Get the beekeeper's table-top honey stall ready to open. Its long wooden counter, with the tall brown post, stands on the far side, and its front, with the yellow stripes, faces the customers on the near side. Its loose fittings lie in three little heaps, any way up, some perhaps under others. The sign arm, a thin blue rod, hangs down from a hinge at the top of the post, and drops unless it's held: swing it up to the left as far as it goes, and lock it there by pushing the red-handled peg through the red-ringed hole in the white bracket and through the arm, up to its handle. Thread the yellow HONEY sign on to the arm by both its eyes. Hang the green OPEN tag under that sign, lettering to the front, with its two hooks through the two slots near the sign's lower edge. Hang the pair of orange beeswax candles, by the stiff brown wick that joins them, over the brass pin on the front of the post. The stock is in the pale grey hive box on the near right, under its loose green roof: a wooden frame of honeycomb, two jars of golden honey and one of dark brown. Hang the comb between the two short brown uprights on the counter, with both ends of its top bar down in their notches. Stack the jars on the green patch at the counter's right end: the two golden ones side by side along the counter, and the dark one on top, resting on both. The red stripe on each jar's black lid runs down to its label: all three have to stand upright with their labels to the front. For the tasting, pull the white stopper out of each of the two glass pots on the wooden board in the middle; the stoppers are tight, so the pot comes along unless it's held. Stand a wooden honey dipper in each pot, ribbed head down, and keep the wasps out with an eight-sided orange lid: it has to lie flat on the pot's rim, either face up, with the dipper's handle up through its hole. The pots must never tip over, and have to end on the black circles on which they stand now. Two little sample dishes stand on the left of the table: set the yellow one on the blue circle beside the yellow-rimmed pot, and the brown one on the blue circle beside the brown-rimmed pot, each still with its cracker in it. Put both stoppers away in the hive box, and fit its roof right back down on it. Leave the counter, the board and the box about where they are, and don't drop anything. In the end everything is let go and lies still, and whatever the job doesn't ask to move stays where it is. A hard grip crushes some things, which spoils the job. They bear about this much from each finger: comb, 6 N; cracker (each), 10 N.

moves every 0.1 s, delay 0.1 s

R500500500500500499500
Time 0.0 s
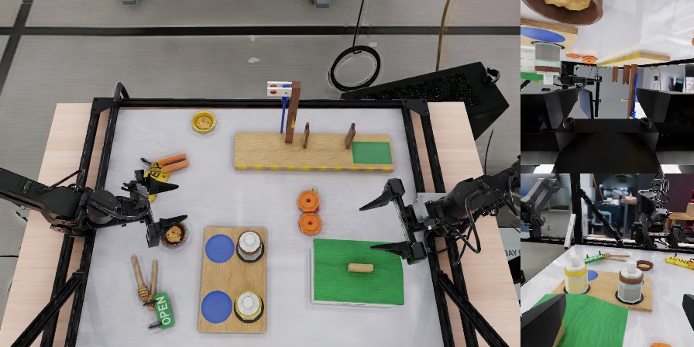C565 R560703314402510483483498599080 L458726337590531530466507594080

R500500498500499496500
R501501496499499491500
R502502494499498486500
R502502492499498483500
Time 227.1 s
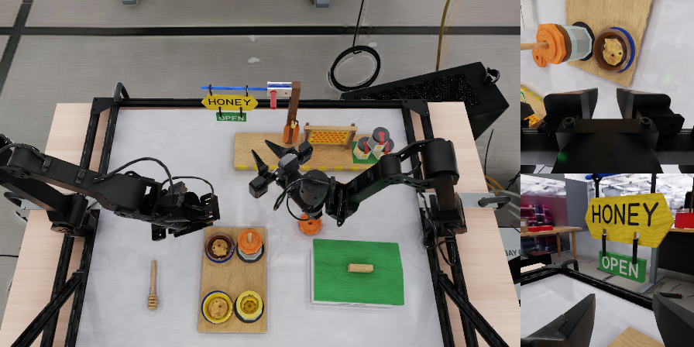C565 R503711369437500577577501563039 L469735320545589500411545487025

L450516461482509522500
L453510466484508521500
L456505471486506519500
L462502477489504516500
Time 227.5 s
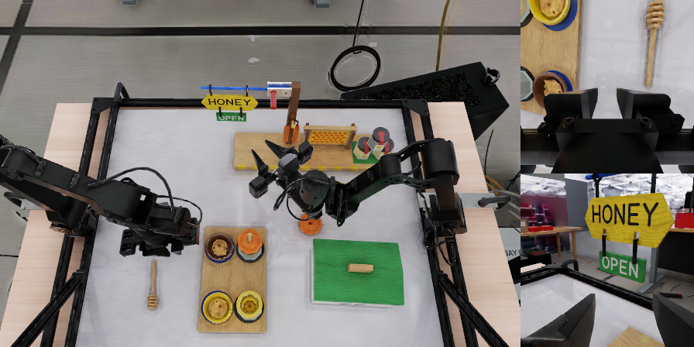C565 R503711369437500577577501563039 L450740306517595475402515491025

L470500483491503513500
L478499488494502509500
L487499493496501505500
L495500497
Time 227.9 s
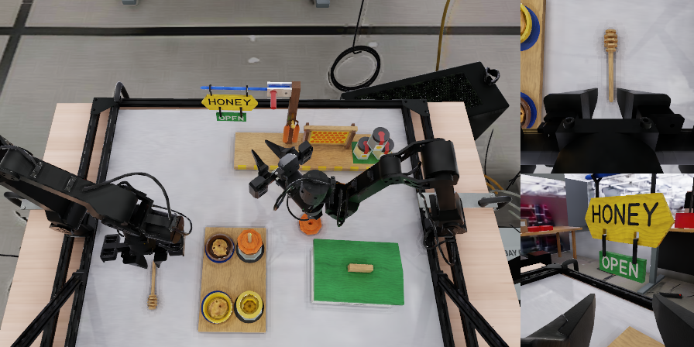C565 R503711369437500577577501563039 L440740300503594466400501492025

hold
hold
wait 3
L500505498
L500510496
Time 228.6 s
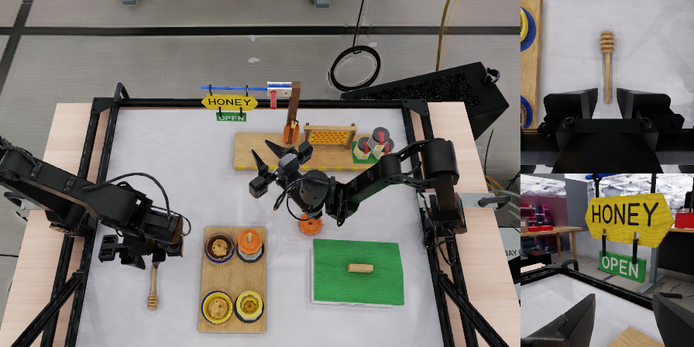C565 R503711369437500577577501563039 L440740300503594465400501492025

L500512495
L500512496
L500512496
L501512496
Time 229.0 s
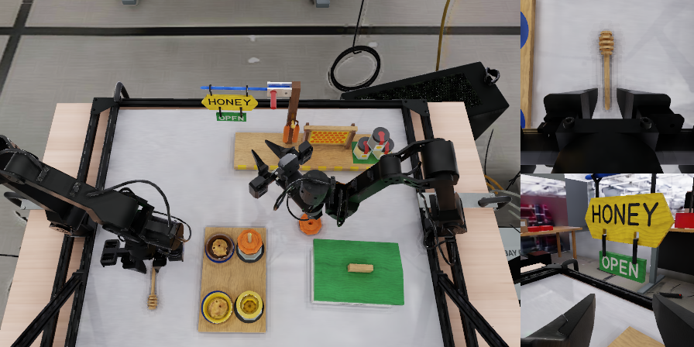C565 R503711369437500577577501563039 L440745298503594465400501492025

L501511496
L500511496
L500507498
L500502499
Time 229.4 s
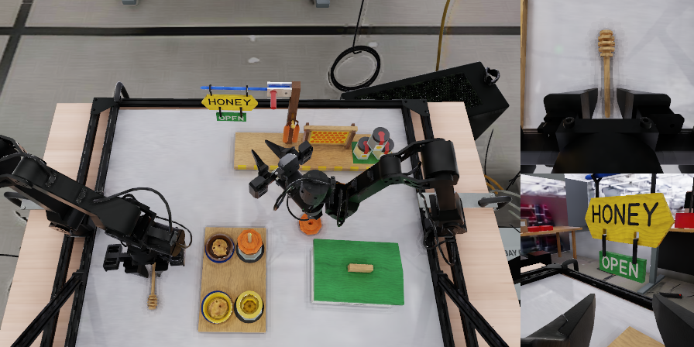C565 R503711369437500577577501563039 L440749297503594465400501492025

L500500500500499500475
L500500500500499500475
L500500501500500500487
L500500500500500500494
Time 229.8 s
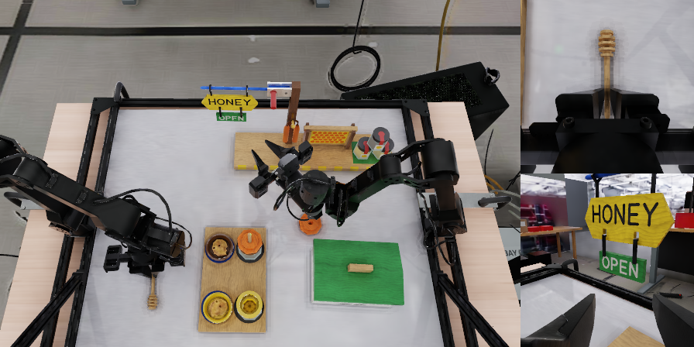C565 R503711369437500577577501563039 L440749297503594465400500491007

L500500500500500500494
L500500500500500500494
L500494500
L500488500
L500470500
L499456500
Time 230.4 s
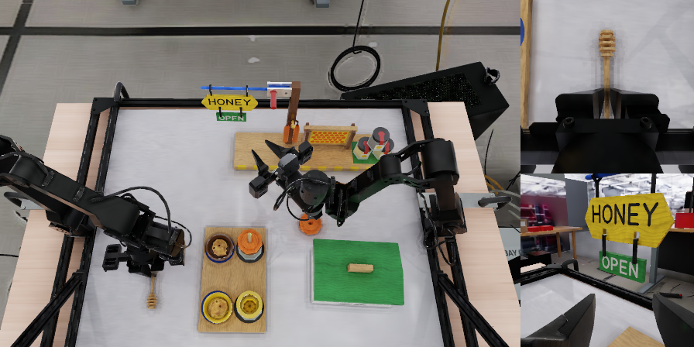C565 R503711369437500577577501563039 L441741297504594465400501492007

L500458500
L499468501
L501483500
L500494500
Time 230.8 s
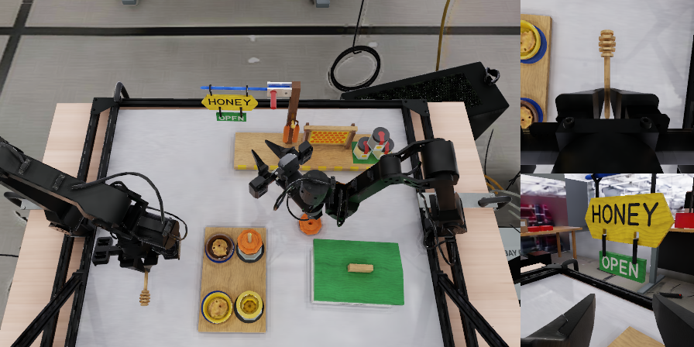C565 R503711369437500577577501563039 L440730297503594465400500491007

hold
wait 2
L502501500501501499494
L506501500502503496494
L512502500504507492494
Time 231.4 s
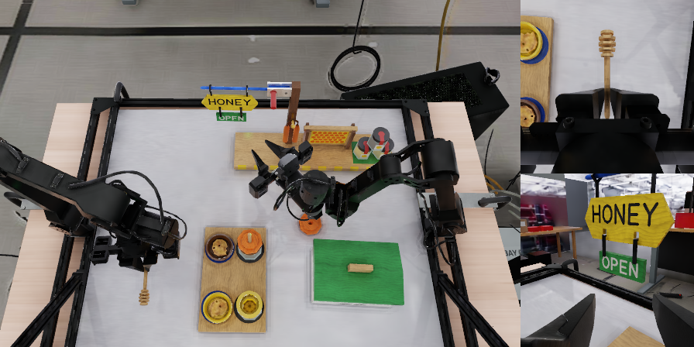C565 R503711369437500577577501563039 L441730297505594466400502493007

L519502500506511488494
L524502499508515484494
L530500497511518481494
L534498496513520479494
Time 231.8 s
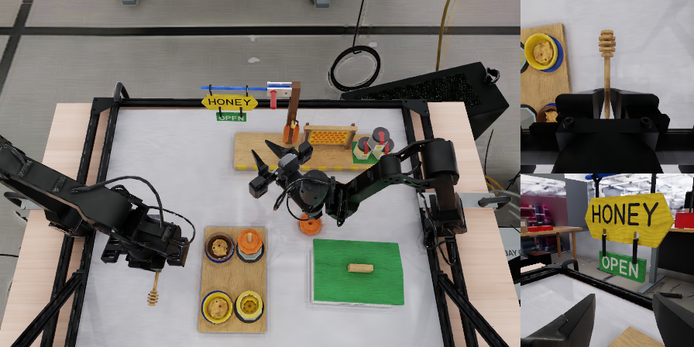C565 R503711369437500577577501563039 L452731296521595475405525519007

L538496494515521477494
L540493493517521475494
L541489491519521474494
L541485490520521474494
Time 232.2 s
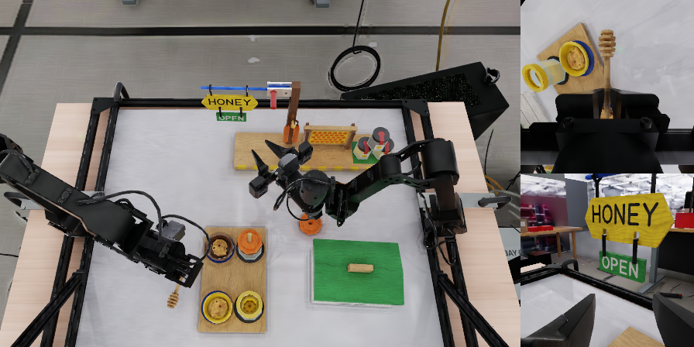C565 R503711369437500577577501563039 L466729294543589486425544549007

L539482488521520474494
L537479486523518474494
L534476485524515475494
L530473485523512476494
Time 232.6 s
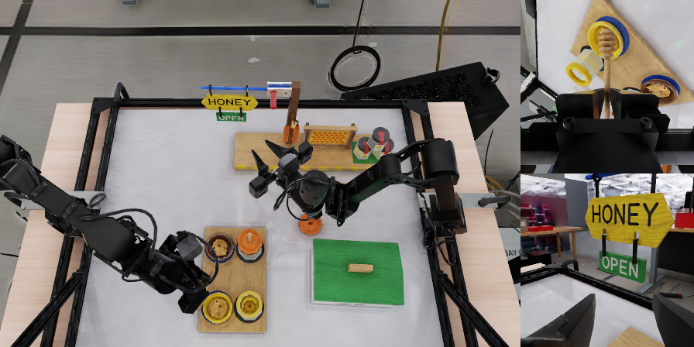C565 R503711369437500577577501563039 L483720287572569497462542583007

L526472485522510478494
L521473486522507480494
L516474487521505482494
L511475488520503484494
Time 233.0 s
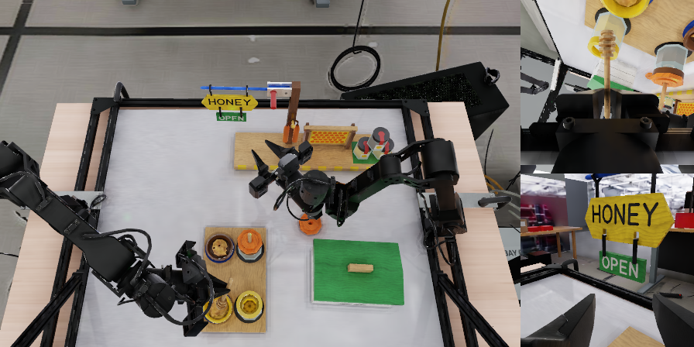C565 R503711369437500577577501563039 L490710282587550505480525595007

L508477490517501486494
L505480492515499488494
L503484492512499491494
L501488495510499493494
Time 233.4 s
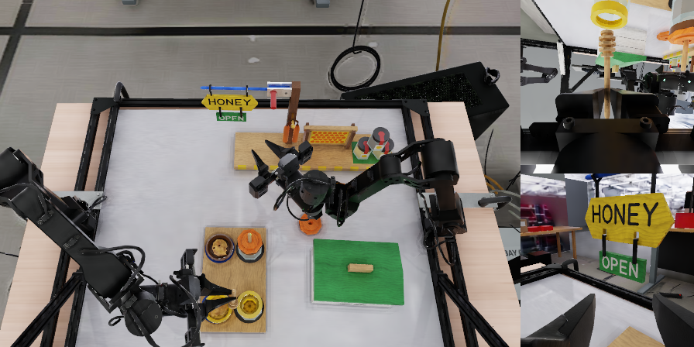C565 R503711369437500577577501563039 L493702278594531513485505599007

L500490496507499495494
L500495498504499497494
hold
hold
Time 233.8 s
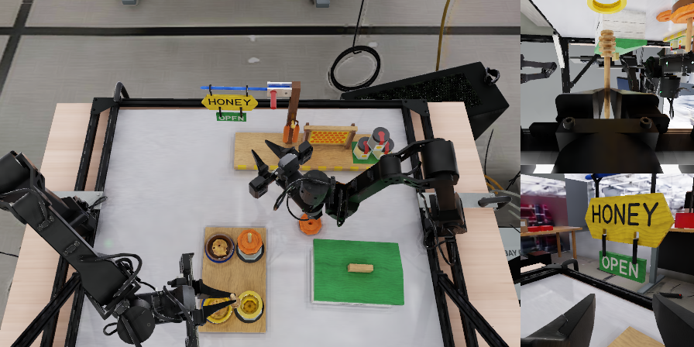C565 R503711369437500577577501563039 L493700277595527515484501599007

hold
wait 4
L503503499
L506508500
L507510501
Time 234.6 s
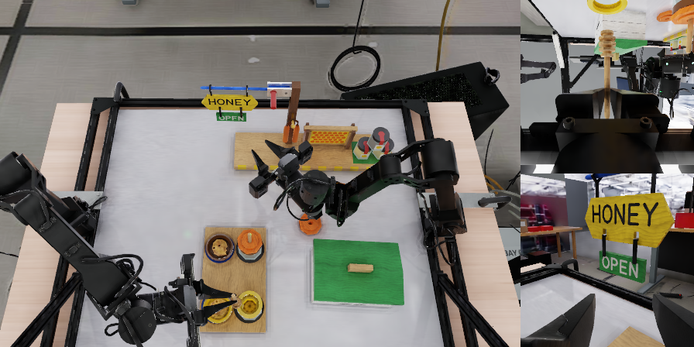C565 R503711369437500577577501563039 L495702277595527516484501599007

L507511501
L507512500
L507511500
L507511501
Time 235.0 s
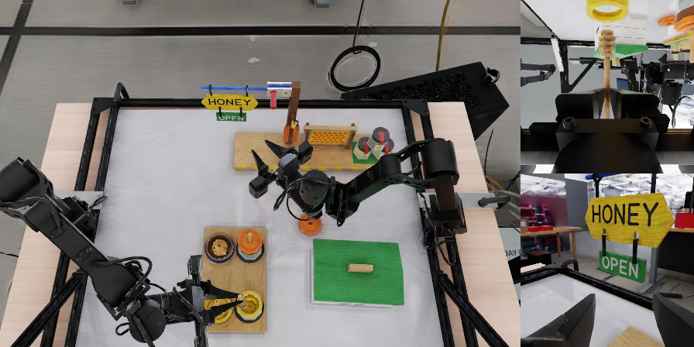C565 R503711369437500577577501563039 L497706277595527516484501599007

L507512501
L506511501
L506511500
L504512500
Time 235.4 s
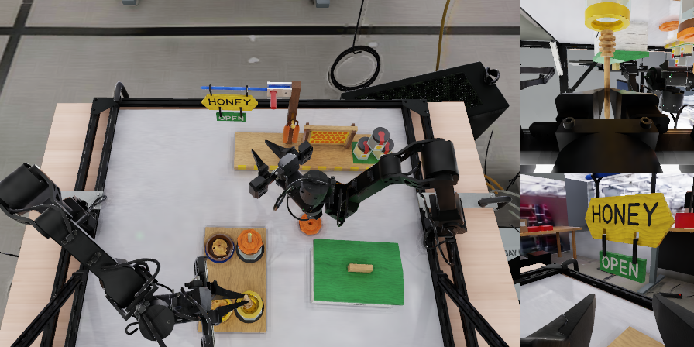C565 R503711369437500577577501563039 L500711278595527516484501599007

L502513500
L501513500
L501513499
L500514499
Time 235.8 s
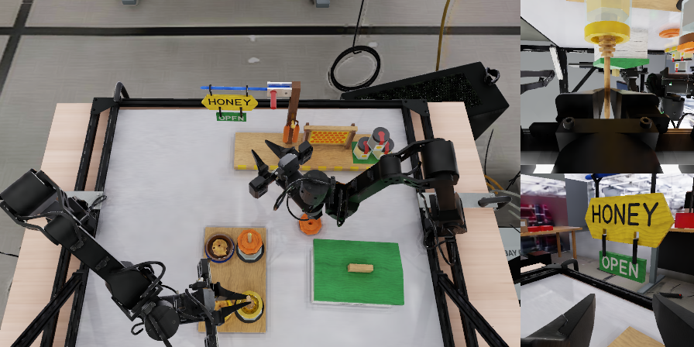C565 R503711369437500577577501563039 L500716278595527516484501599007

L500514500
L500515500
L500514500
L500513500
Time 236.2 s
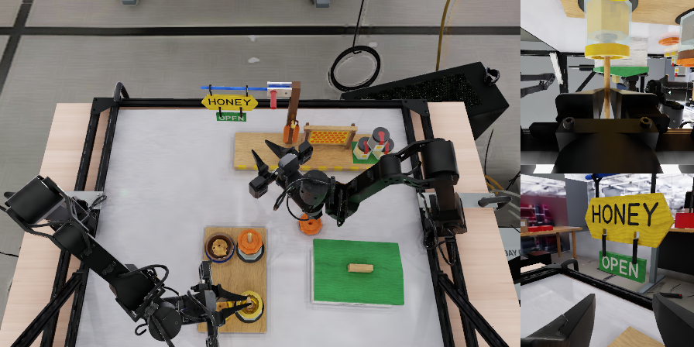C565 R503711369437500577577501563039 L500722278595527516484501599007

L500513500
L500508500
L500505500
hold
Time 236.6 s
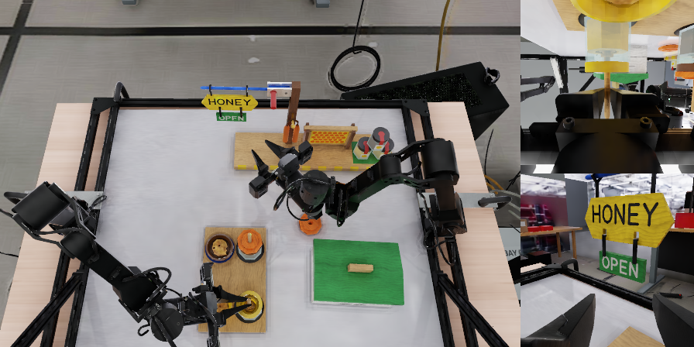C565 R503711369437500577577501563039 L500724278595527516484501599007

hold
L499501500501500501516
L500500499500500500516
L500500499500500500513
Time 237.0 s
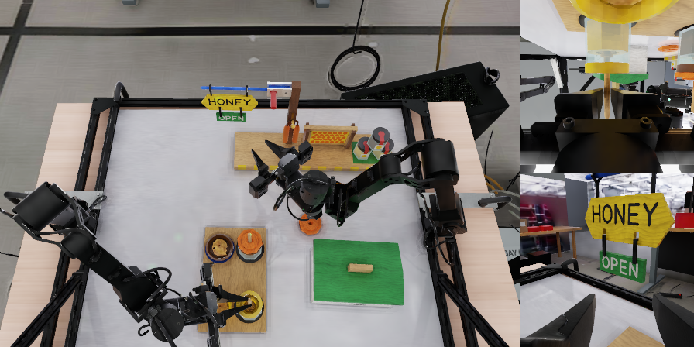C565 R503711369437500577577501563039 L500725278595528516484500599020

hold
hold
hold
hold
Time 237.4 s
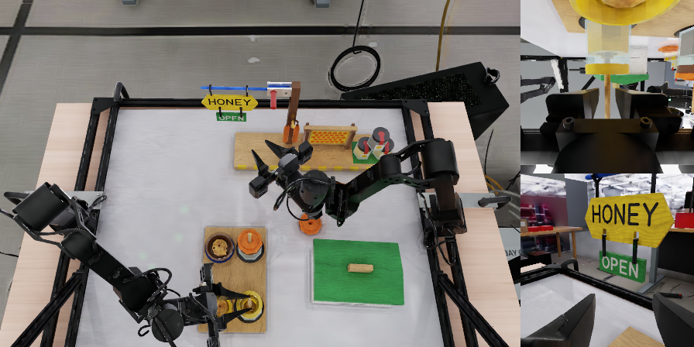C565 R503711369437500577577501563039 L500725278595527515484500599022

L499483501
L497467501
L489462499
L480468497
L472472496
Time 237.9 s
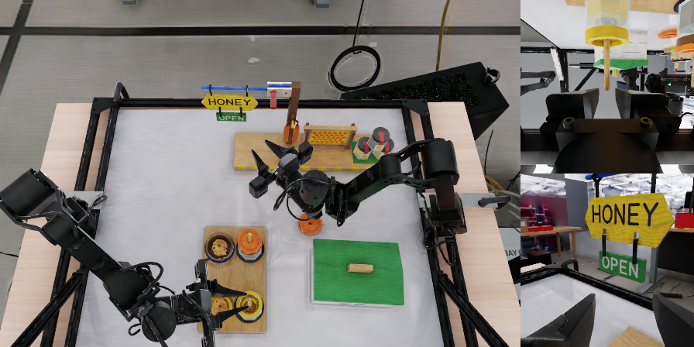C565 R503711369437500577577501563039 L496712277595527515484500599022

L468474496
L466475496
L466475496500500501500
L480484499500500501538
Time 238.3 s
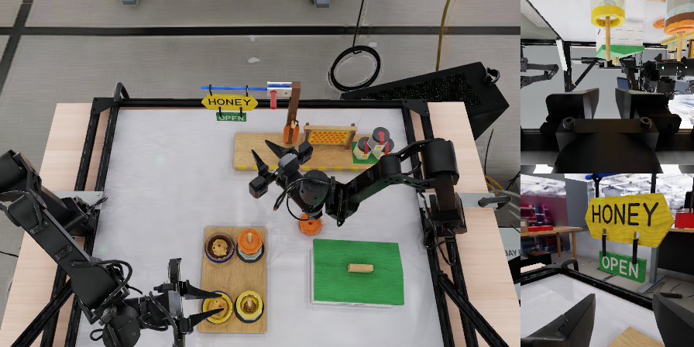C565 R503711369437500577577501563039 L483701275595527515484499599022

L494492499499500500538
L501498501500500500526
L500499500500500500507
hold
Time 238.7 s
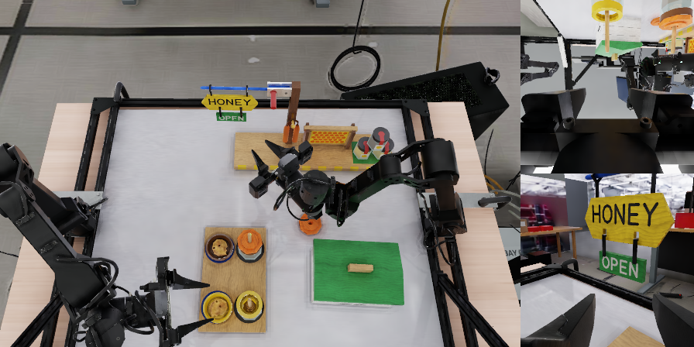C565 R503711369437500577577501563039 L482699275595527515484500599060

hold
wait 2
R499500499500499498500
R496502499502497494500
R491504498504493490500
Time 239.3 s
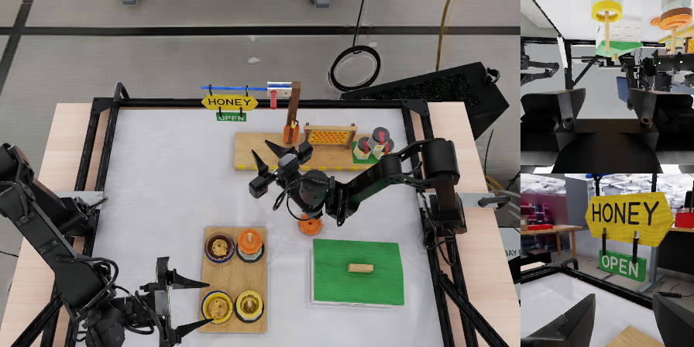C565 R502712369435502576576497565039 L482699275595527515484500599060

R486506497506489484500
R484510495507485480500
R485513493507482476500
R487517490507479474500
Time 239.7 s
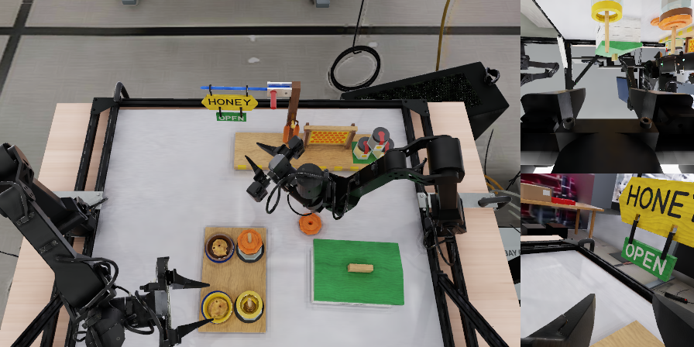C565 R496717366422517561555471578039 L482699275595527515484500599060

R489518488507477474500
R494520485506475474500
R500521482505473475500
R506520480503472477500
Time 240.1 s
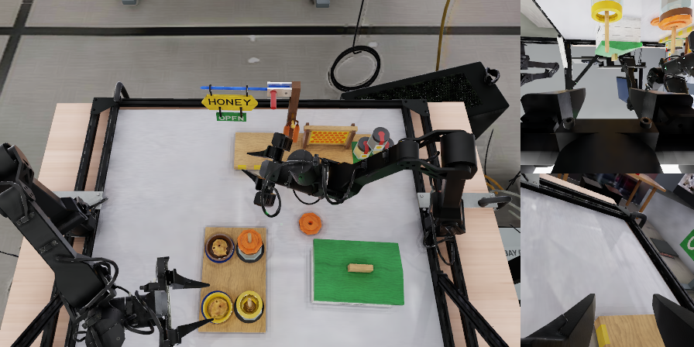C565 R495725361416539538517453587039 L482699275595527515484500599060

R510517478501472480500
R515514477499473482500
R518510477498475485500
R519505478496477488500
